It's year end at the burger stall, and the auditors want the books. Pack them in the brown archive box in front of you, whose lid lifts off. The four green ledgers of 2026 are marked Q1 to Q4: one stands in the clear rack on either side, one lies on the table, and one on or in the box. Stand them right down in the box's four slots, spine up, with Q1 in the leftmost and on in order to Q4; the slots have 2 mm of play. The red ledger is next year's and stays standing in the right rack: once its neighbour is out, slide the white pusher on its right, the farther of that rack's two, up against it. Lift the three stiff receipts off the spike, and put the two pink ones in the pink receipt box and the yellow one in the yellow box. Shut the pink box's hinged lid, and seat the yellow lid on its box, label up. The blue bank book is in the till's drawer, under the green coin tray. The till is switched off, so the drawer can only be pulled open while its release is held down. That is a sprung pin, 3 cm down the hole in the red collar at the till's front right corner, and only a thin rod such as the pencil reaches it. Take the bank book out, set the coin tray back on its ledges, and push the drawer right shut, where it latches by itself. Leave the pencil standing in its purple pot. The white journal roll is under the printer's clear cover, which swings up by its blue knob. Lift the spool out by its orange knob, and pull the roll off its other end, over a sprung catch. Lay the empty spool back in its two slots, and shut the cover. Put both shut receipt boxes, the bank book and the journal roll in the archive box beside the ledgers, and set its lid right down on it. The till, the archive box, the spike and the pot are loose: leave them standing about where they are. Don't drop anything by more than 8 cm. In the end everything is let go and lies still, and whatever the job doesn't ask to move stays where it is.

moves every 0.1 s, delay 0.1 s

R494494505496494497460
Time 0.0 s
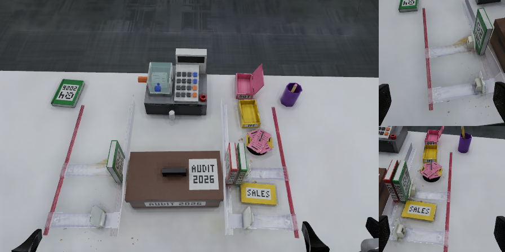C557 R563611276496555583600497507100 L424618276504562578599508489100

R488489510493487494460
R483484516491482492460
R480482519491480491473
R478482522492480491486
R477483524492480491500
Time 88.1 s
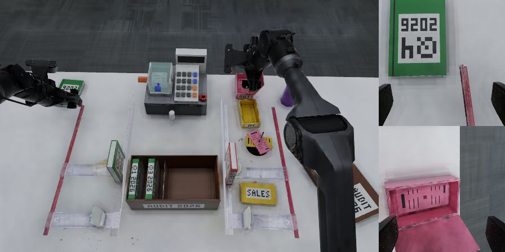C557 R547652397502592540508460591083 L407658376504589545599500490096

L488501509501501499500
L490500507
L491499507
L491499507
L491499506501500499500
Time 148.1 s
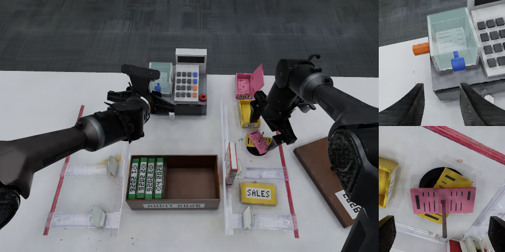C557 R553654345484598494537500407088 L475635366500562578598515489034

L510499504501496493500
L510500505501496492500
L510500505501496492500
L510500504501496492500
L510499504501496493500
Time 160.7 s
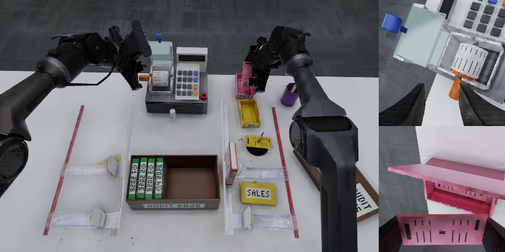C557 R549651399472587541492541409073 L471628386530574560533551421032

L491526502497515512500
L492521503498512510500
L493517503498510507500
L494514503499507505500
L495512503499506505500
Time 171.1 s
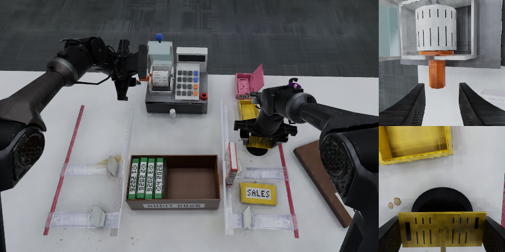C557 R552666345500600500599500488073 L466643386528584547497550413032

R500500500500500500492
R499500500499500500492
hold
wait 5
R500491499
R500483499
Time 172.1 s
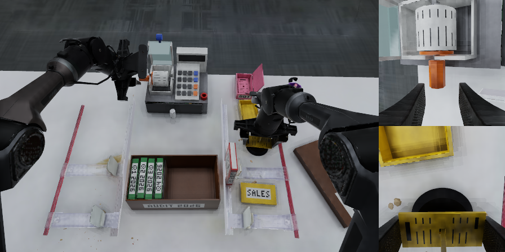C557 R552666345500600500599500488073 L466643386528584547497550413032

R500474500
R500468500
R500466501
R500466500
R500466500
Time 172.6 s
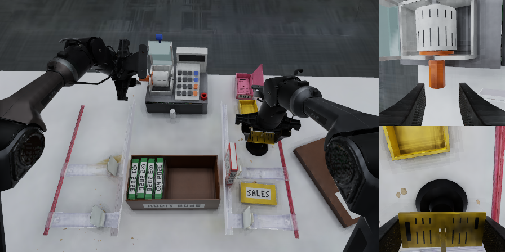C557 R552658345500600499599500488073 L466643386528584547497550413032

R500466500
R500465500
R500464500502501501490
R499470505503508502490
R499477509504515502490
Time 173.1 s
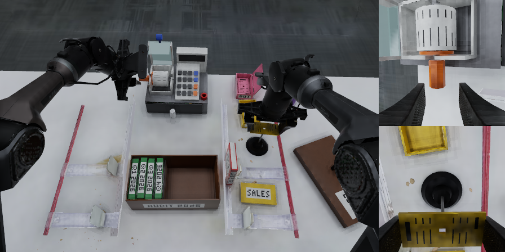C557 R551647346500600499599500487073 L466643386528584547497550413032

R499485513504521503490
R499490515504524503490
R499496516503525504490
R499499515503526504490
R499501515503526504490
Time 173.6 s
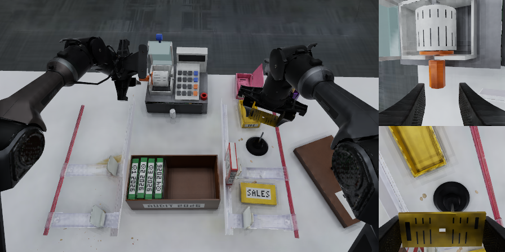C557 R551643352496600505590505457073 L466643386528584547497550413032

R499502516503527503490
R499504518504526503490
R499506519504526503490
R500507519505525503490
R500507520506526503490
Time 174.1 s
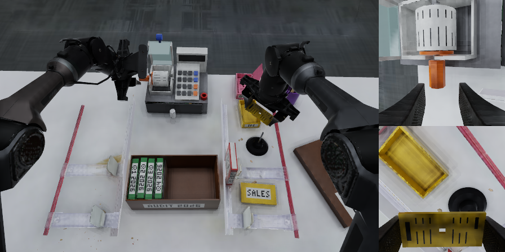C557 R551646358494600508568509427073 L466643386528584547497550413032

R500506521506526502490
R499506522506525502490
R499506521506525502490
R499507521506525503490
R500503515505517502490
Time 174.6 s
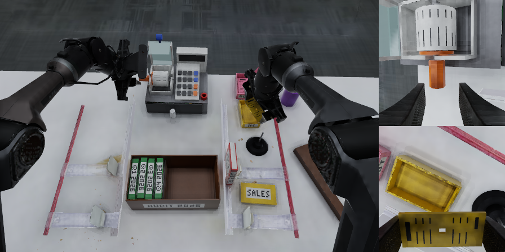C557 R550651364496599514538515409073 L466643386528584547497550413032

R500502514504515501490
R499501514504514501490
R499501514504515501490
R500500509503510500490
R501500508503509500490
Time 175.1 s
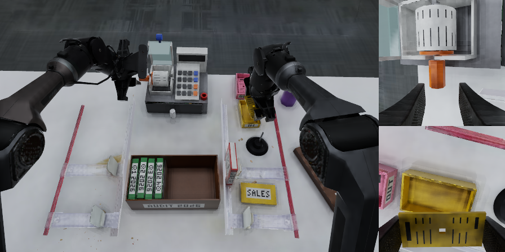C557 R550653368497598517519518403073 L466643386528584547497550413032

R501500509503509500490
R500501510503511500490
R500501510503511501490
R500500508503509500490
R501498505502505500490
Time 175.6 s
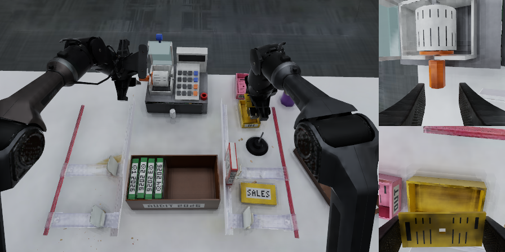C557 R550655371498598519505519402073 L466643386528584547497550413032

R502496504
R501496503
R502496502
R502496502
R502496502
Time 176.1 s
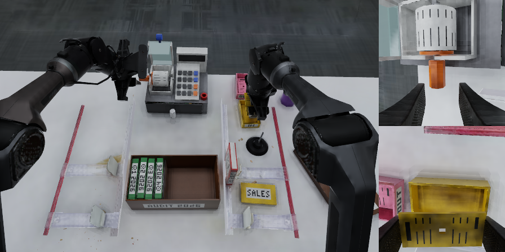C557 R550655372498598520502520402073 L466643386528584547497550413032

R501497501
R501497501
R501497501
R500498500
R500498500
R500498500
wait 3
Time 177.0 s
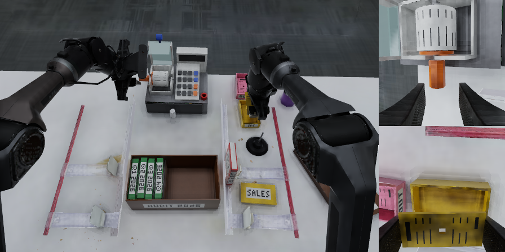C557 R550655372499598521502521402073 L466643386528584547497550413032

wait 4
R500507500
R500513500
R500515500
R500516501
R500515501
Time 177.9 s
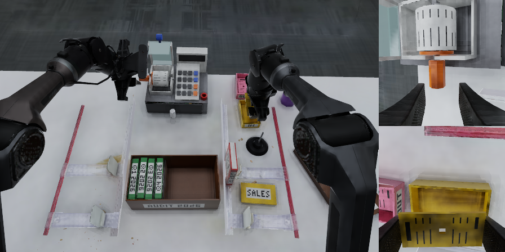C557 R550656372499598521502521402073 L466643386528584547497550413032

R500515500
R500512500
R500510500
R500509500
R500508500
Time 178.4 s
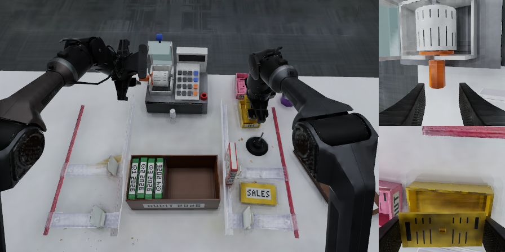C557 R550658372499598522502522402073 L466643386528584547497550413032

R500508500499500500514
R500506500500500500512
R500504500500500500508
hold
hold
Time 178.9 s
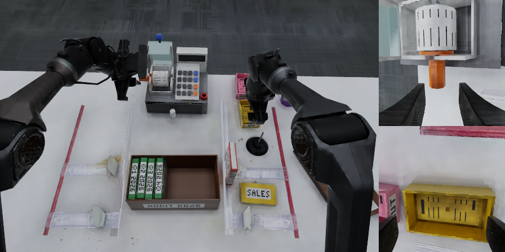C557 R550660372499598521502522402084 L466643386528584547497550413032

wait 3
R500486499
R500473499
R500460498500499500500
R500449497500498500500
R499457491501490499488
R499468485501482499488
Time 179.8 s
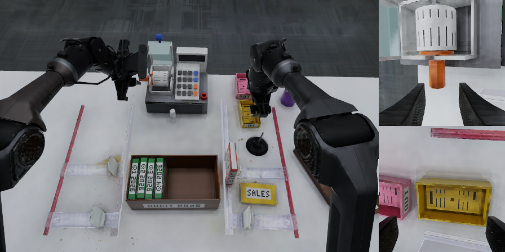C557 R551650372500598522504522403081 L466643386528584547497550413032

R499482481501477498493
R498490480501475498500
R497493482502475498500
R497492484502474498500
R497492484503474498500
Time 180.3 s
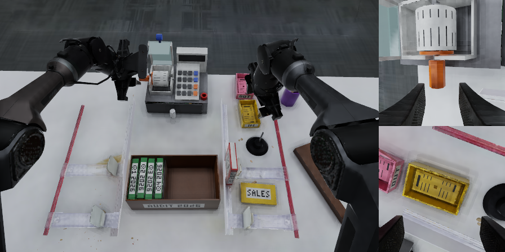C557 R550645364496598520538520410072 L466643386528584547497550413032

R498492484503474498500
R499492484503475498500
R499492484503475498500
R500492484503475498500
R500492484503475498500
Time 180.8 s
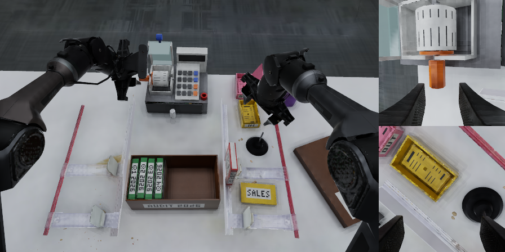C557 R549644356492598519568520429072 L466643386528584547497550413032

R500492484503475498500
R499492485504475498500
R499493485504475498500
R499493485504475499500
R500494484503475499500
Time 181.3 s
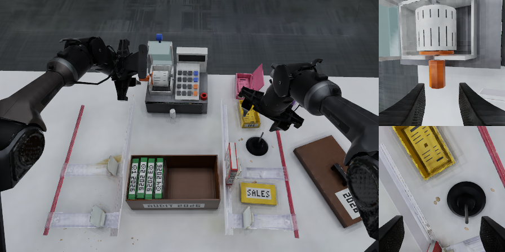C557 R548643349489598518587518455072 L466643386528584547497550413032

R500494484503475498500
R499495484503475498500
R499496484503476498500
R499497484503476499500
R499498484504476499500
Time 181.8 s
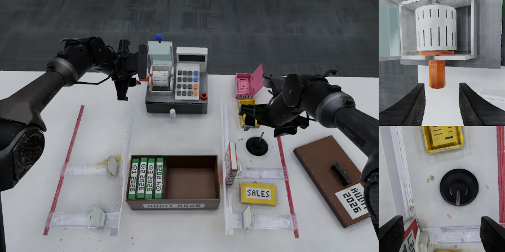C557 R548643342486598514598516488072 L466643386528584547497550413032

R499499485504475499500
R499500485504475498500
R499501485503475498500
R499501484503475498500
R499502484503476499500
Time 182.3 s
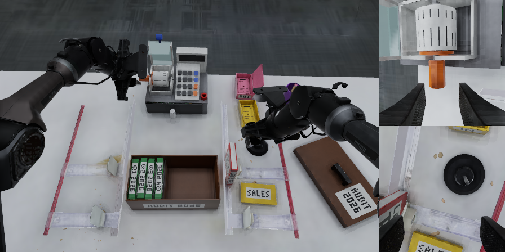C557 R548645334484598510596513524072 L466643386528584547497550413032

R499503484503476499500
R499504484503476499500
R499505484504475498500
R500505484504475498500
R500505484504475498500
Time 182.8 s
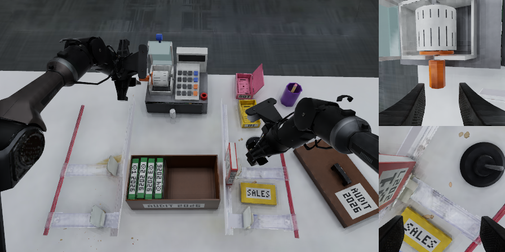C557 R547649325484599506582510556072 L466643386528584547497550413032

R499505485503476499500
R499505485503476499500
R499505485503476499500
R499505484503476499500
R499506484503476498500
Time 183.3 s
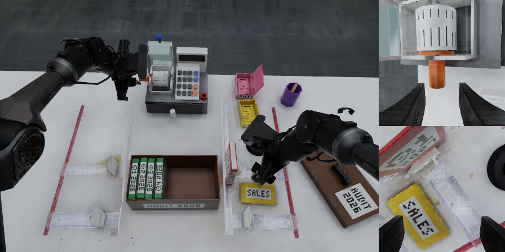C557 R548653317486599502555506583072 L466643386528584547497550413032

R499506484503476498500
R499503490503484499500
R500502491503485499500
R500502492503485499500
R499502491503484499500
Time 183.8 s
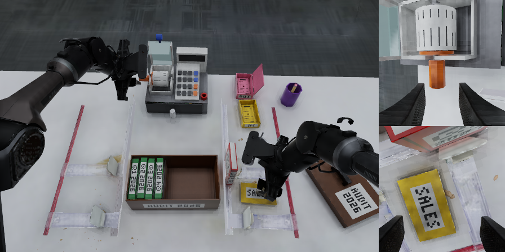C557 R548655311487599500535504594072 L466643386528584547497550413032

R499501494502489500500
R499501494502490500500
R499501494502490499500
R499501493502489499500
R499501493502489499500
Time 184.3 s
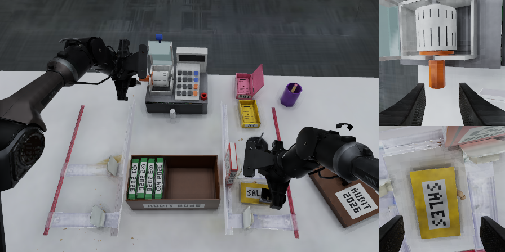C557 R548657308488599499519503598072 L466643386528584547497550413032

R499501494502490499500
R499500497501494500500
R499499499501496500500
R499498500
R499498500
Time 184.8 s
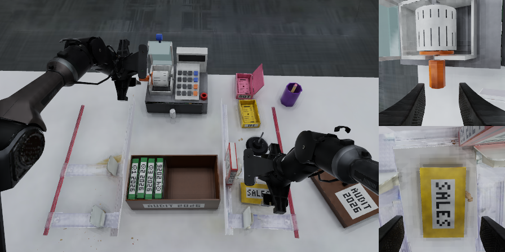C557 R548658306489599499510502599072 L466643386528584547497550413032

R499498500
R499498500
R499498500
hold
hold
hold
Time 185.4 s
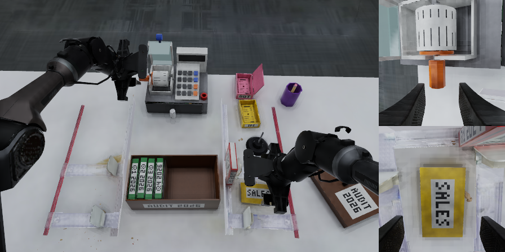C557 R548657306489599500509501600072 L466643386528584547497550413032

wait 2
R498509500
R497516500
R497520501
R498517501
R498515501
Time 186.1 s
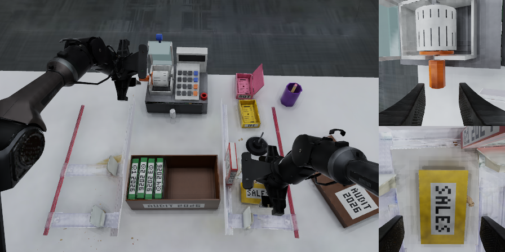C557 R547661306490599500508501600072 L466643386528584547497550413032

R498513500
R498513499
R498512499
R498512499
R499512499
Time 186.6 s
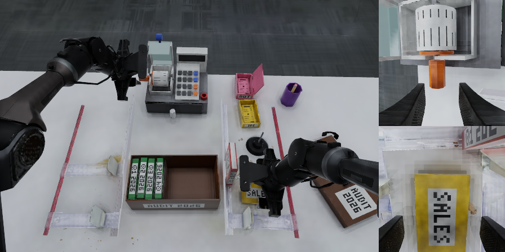C557 R547665306489599501508500600072 L466643386528584547497550413032

R499510499
R499509499
R499507499
R499506499
R499504498
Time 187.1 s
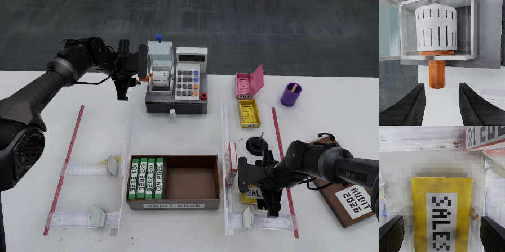C557 R547667307489599501508500600072 L466643386528584547497550413032

R500504498
R500504498
R500504498
R500503499
hold
R500501500500501500471
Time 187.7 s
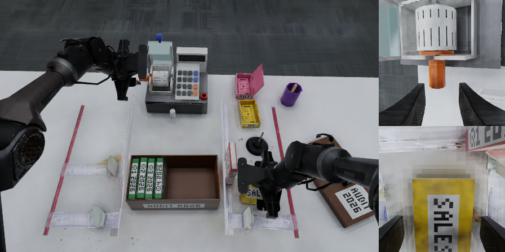C557 R546668306489599500508501600072 L466643386528584547497550413032

R500500500500501500471
R500500500500500500483
R500500500500500500491
R500500500500500500491
R500500500500500500491
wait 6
R500490500
R500480500
R500471500
